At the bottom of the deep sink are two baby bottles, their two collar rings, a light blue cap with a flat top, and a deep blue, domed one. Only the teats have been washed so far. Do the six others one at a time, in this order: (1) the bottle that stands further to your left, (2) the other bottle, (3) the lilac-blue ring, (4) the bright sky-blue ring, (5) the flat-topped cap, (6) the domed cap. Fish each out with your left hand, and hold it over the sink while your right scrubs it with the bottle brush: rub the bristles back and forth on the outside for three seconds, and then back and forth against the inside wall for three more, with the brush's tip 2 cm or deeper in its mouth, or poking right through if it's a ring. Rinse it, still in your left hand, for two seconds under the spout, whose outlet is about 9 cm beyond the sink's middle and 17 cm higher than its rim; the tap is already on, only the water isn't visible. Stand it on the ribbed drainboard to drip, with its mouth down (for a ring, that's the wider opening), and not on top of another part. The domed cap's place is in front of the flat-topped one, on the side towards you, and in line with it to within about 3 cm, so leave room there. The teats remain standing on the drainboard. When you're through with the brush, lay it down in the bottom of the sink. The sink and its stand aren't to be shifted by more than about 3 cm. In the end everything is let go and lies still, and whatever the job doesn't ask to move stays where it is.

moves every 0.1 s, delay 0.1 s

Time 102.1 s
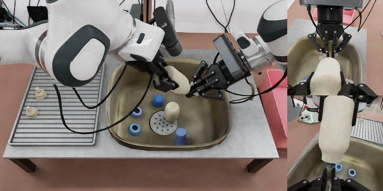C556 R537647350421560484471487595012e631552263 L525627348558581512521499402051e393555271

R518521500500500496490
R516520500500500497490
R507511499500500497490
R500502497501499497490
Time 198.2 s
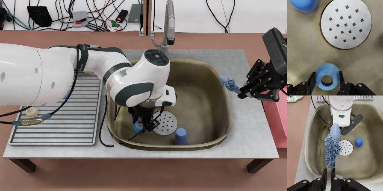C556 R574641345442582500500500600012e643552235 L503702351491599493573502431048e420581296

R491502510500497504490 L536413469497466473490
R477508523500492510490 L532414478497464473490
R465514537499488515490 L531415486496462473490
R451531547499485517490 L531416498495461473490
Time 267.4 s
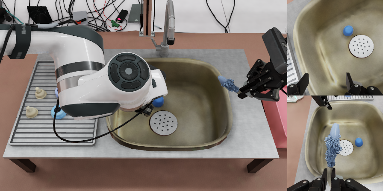C556 R574641345442582500500500600012e638552234 L496662348495591541590522461074e399558273

L558564557500486492500
L546566570498487492500
L540565574497488492500
L536560565498490492500
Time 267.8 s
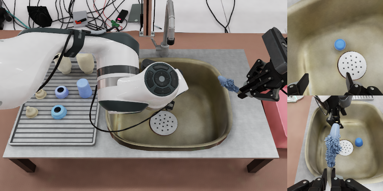C556 R574641345442582500500500600012e638552234 L510677362496591542596515476074e412570289

L533554555499492493500
L527543536500496495500
L522534521500498497500
L517521510
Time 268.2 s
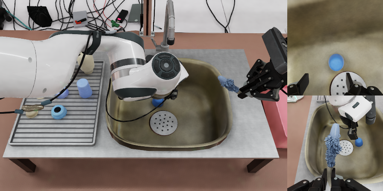C556 R574641345442582500500500600012e638552234 L516692378498592539598509484074e419585301

L514512504
L511507501
L508506500
L507507500
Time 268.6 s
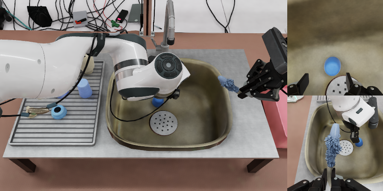C556 R574641345442582500500500600012e638552234 L518694380499592538599508485074e421589303

L506508500
L506507499
L505506499
L503504500
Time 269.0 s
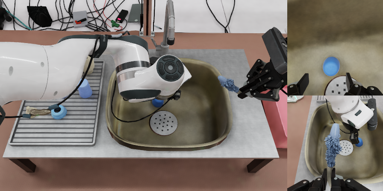C556 R574641345442582500500500600012e638552234 L519695380498592539598508484074e422589302

L501501501
L500499502
hold
hold
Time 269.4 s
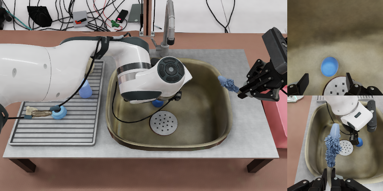C556 R574641345442582500500500600012e638552234 L520696380499592540598508484074e423590302

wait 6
L499506500500501500500
L499511502501501500500
L499523507
L498533511
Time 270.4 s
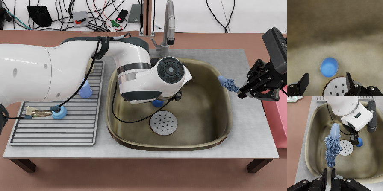C556 R574641345442582500500500600012e638552234 L520697381499592540598508484074e423591303

L499538513
L501538514
L503528512
L505518510
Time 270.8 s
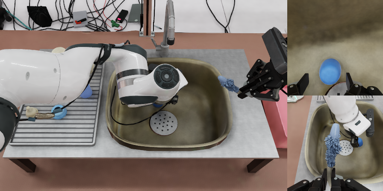C556 R574641345442582500500500600012e638552234 L518708383499592539598508483074e425596305

L505508508
L505501506
L504498504
L504497503
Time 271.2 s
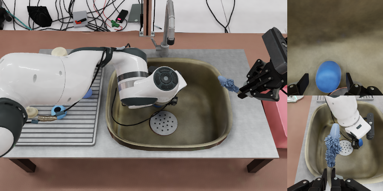C556 R574641345442582500500500600012e638552234 L519712385499592539598508483074e426599306

L503498502
L502499502
hold
hold
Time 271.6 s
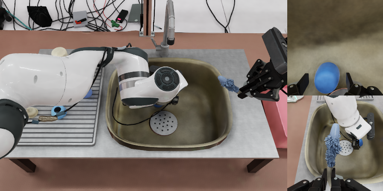C556 R574641345442582500500500600012e638552234 L519711385500591540598508483074e426599306

hold
hold
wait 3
L500500500500500499460
L500500500500500499460
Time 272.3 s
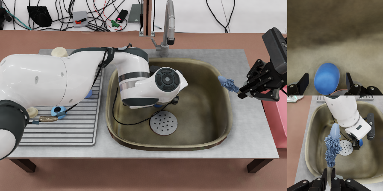C556 R574641345442582500500500600012e638552234 L519711385499591541598508484074e426600306

L500500499500500499460
L500500499500500500460
L499500499500500500460
L499500499500500500460
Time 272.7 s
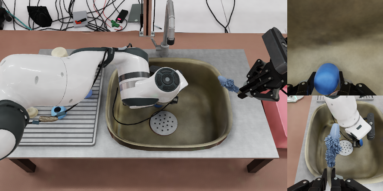C556 R574641345442582500500500600012e638552234 L520711385500591541598508484048e426600306

L499495497500500500460
L499490495
L500476487
L500462478499500499490
L501447461498499498490
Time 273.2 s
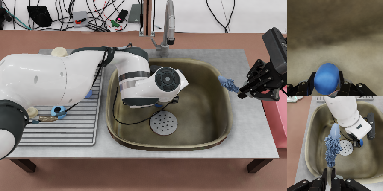C556 R574641345442582500500500600012e638552234 L521708385501591542598506484048e426597304

L498438445497498497490
L495433434495497497490
L490432428494497497490
R494501504501499502490 L489431431493496495490
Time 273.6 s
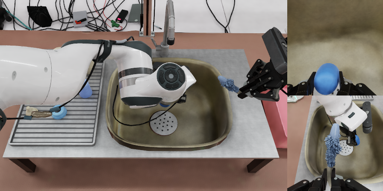C556 R574641345442582500500500600012e638552234 L526692374506591541599501484048e423587299

R489502508501498505490 L489431435492496492490
R475508518502495510490 L491428446490495486490
R462515528503492515490 L494426455488495481490
R451533539504490518490 L498424469487494474490
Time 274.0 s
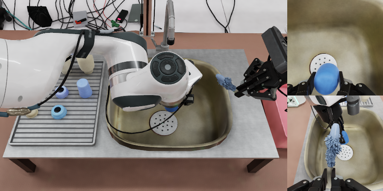C556 R570640347436577499498499600012e637551237 L529670357516593535599487489048e414572290

R445550548505490519490 L500423479486495470490
R445563549505491516490 L500433488487496471490
R447570547505492513490 L500443493489497474490
R452543534504495508490 L499462494492498481490
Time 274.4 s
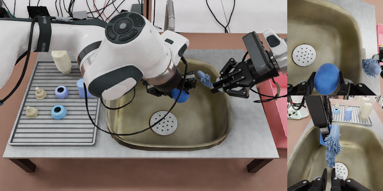C556 R555651357421562496489492599012e634552257 L532646352543587523590456501048e403563284

R456513521503497504490 L499475493494499487490
R466488510502499501490 L498487492496501493490
R474475502503500500490 L498494491498502496490
R485480498 L497497492
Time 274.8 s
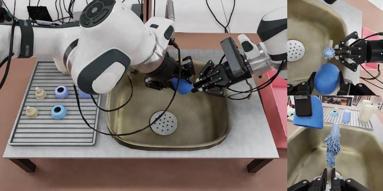C556 R542657364418556493484489598012e629555273 L533638353554582519582444507048e398560282

R493489497 L496498492
R498496497500502498490 L496498493
R500500497500502498490 L495497493
R500500497500502498490 L495497495
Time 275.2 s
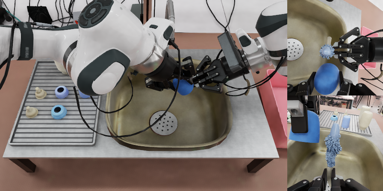C556 R540654364417556493484488598012e628555272 L534638352555581518582443506048e398560282

R500500497500502498490 L495498496
R500500497500502498490 L496498498
R500500496 L498499499
R501500496
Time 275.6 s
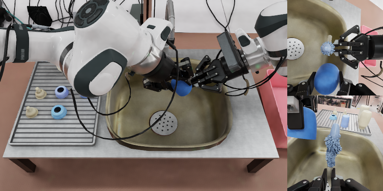C556 R540654364418556494485488598012e628555272 L532638351556581518582443505048e397559281

R502500496
R502500498 L502501501
L502501501
L502501501
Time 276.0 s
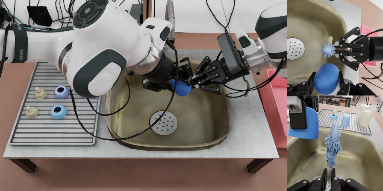C556 R540654363418557495485488598012e629555270 L532638350555581518582443505048e397559280

L502501501
L502501501
L502501501
L502501501
R502500495500501498490 L502501501
R505499488500502496490 L502501501
R502496485500502496490 L502501501
R500492482501501496490
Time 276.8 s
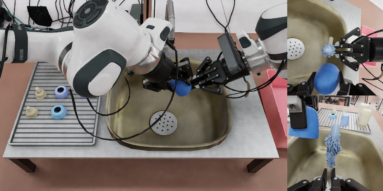C556 R541654362419558496487489599012e629554268 L532638350556581518582443505048e397559280

R494486484
R491482486
R490483489 L501499500
R492486492 L501498500
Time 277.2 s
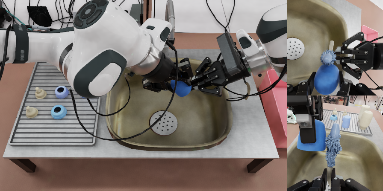C556 R538649359420559498489488599012e630553264 L532638350556581518582443505048e397559281

R497496493 L501498501
R502504495 L501498501
R508514496 L501498501
R513521497 L501498501
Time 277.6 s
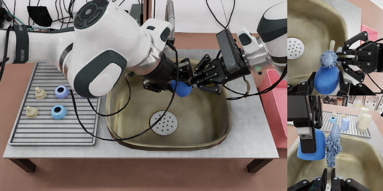C556 R538648359420559499489488599012e630552262 L532638350556581518582443505048e397559281

R514522497 L500498502
R514522497500497499490 L500499502
R507513498501496500490 L499499502
R500506498501496500490 L499500502
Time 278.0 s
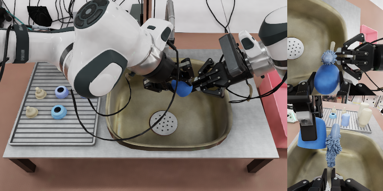C556 R541652358421561499491489599012e630552262 L532638350556581518582443505048e397559281

R492496497501496501490 L499500502
R486489496501496501490 L499501502
R484486496501496501490 L499501502
R483485494500496501490 L499502501
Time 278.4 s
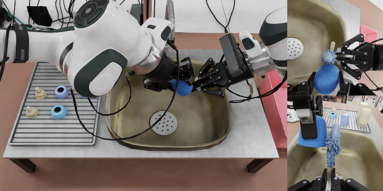C556 R541651359420561499490488599012e630552262 L533637350556581518582442505048e397559281

R489492494500496500490 L499502500
R495499493500496500490
R503509494499496500490
R508516495499496500490
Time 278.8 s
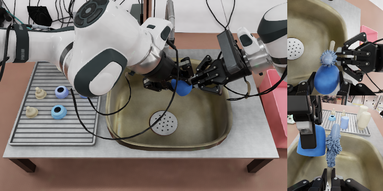C556 R539648359420560500490488599012e630552262 L532638351556581518582443505048e397559281

R510519495499496500490
R511521495500496500490
R505513496500496500490
R499505496500496501490
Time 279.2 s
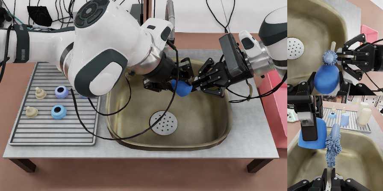C556 R541652358421561499491489599012e630552262 L532638351556581517582443505048e397560281

R491496496501496501490
R486489495501496501490
R484485495501496501490
R483484494500496501490
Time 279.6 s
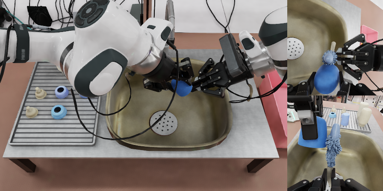C556 R540650359420561500490488599012e630552262 L532638351556581517582443505048e397560281

R489491493500496500490
R496499494499496500490
R503509494499496500490
R509516495499496500490
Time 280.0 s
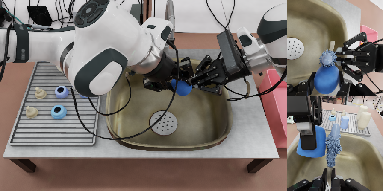C556 R538648359420560500490487599012e630552262 L532638351556581517582443505048e397560281

R511519495499496500490
R512521495499496500490
R505513496500496500490
R499505497500496501490
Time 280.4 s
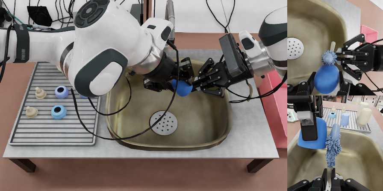C556 R541652358421561500491488599012e630552262 L533638350556581517582443505048e397560281

R491495496500495501490
R486488495501495501490
R484485495500495501490
R483484494500496501490
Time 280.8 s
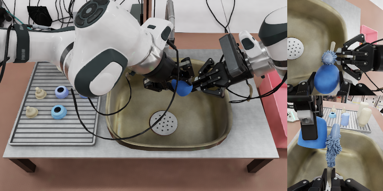C556 R540651359421561500490488599012e630552262 L533638351556581517582443505048e397560281

R490492494499496500490
R496500494499496500490
R504509495499496500490
R509516496499496500490
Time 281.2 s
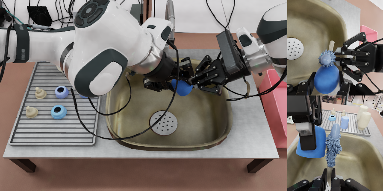C556 R538648359420560500490488599012e630552262 L533638351556581518582443505048e397560281

R512519495499496500490
R513521495500496500490
R506513496500496500490
R499505497500496501490
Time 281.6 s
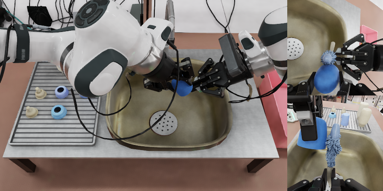C556 R541652358421561500491489599012e630552262 L533638350556581517582443505048e397560281

R491495497500495501490
R486488496501495501490
R484485495500495501490
R483484494500496501490
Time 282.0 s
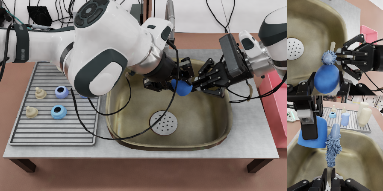C556 R540651359421561500490488599012e630552262 L532638351556581518582443505048e397559281

R489491496499496500490
R495497500499496500490
R504510504499496500490
R511520509499497500490
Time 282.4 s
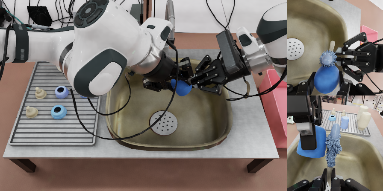C556 R538648359420560500490487599012e630553262 L532638351556581518582443505048e397559281

R522534507499497500490
R530545505500496500490
R529542494500496501490 L501500498
R523533484500496502490 L501500498
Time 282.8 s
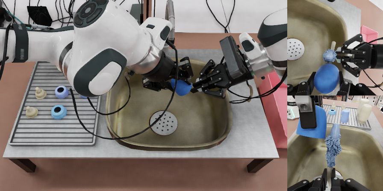C556 R546658359422562499489488599012e630553265 L532638351556581518582443505048e397559281

R512518477500497503490 L501500498
R505507473500497503490 L501500498
R502499477501498503490 L501500498
R500494480502498503490 L501500498
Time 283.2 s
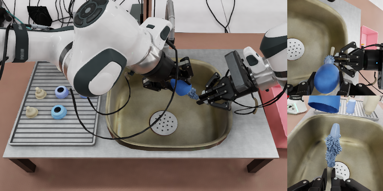C556 R549665354422562497489490599012e630553265 L532638351556581518582443505048e397559281

R498492485502498503490 L501500498
R498492490502498503490 L501500498
R497494494502498503490
R497495496501498503490
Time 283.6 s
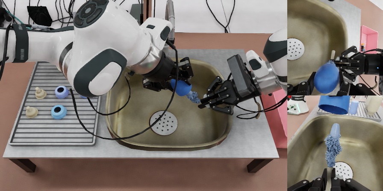C556 R550664351422562497489490599012e631552262 L532638351556581518582443505048e397559281

R496496496501498503490
R496496496501498503490
R497497497501498502490
R498497498
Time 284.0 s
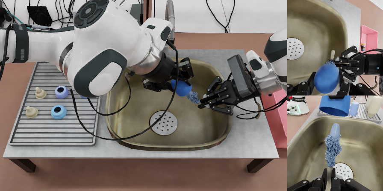C556 R549664351421561497488489599012e631552262 L532638351556581518582443505048e397559281

R499498499
hold
hold
hold
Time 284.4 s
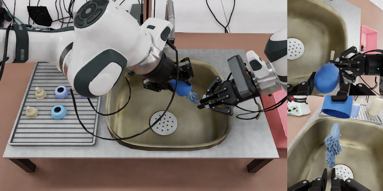C556 R549663350420560497487488598012e631552261 L532638351556581518582443505048e397559281

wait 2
R499496495500509500490
R496492490500517499490
R492486490501515498490
R489480489501510497490
R486474490498507497490
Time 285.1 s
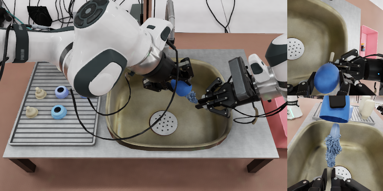C556 R546661349420559505498488599012e632551256 L532638351556581518582443505048e397559281

R484474493496507498490
R486480490494507498490
R489487486493507498490
R495495490494506498490
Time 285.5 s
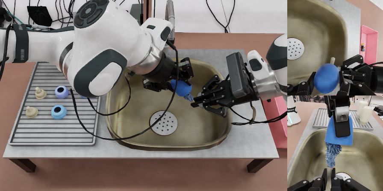C556 R541653345420559508503491600012e633551249 L532638350556581518582443505048e397559281

R499501492496504498490
R503507493498502498490 L499500503
R505511494498502498490 L499500503
R505511494 L499499504
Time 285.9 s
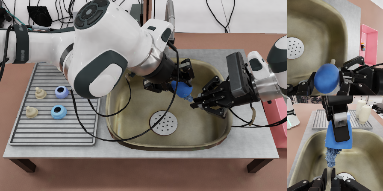C556 R541652344420559508506494600012e634551247 L532638350556581517582443505048e397559280

R504510495 L499499504
R500504497 L499499504
R497498498 L499499504
R494494499 L499499504
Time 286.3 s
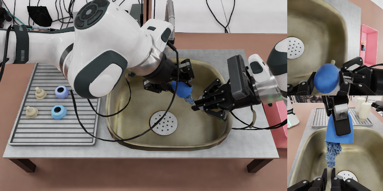C556 R542654343420560509508495600012e634551247 L532638350556581517582443505048e397559280

R491491500 L500499504
R491492499 L500499503
R492493498 L500500502
R495499496
R498503495
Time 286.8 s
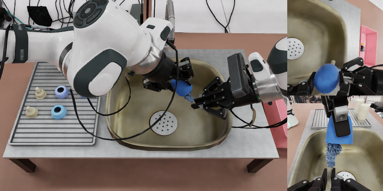C556 R542653344420560510508495600012e634551247 L532637350556581518582443505048e397559280

R500506494
R502509493
R501507493
R500505494
R496500496
R493495497
R492494497
R490492497
R492495497
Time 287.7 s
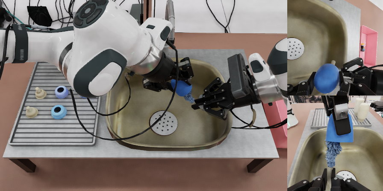C556 R542653344420560510509495600012e634551247 L532638350556581518582443505048e397559280

R495498496
R498503495
R501506494
R502507493
R502507493
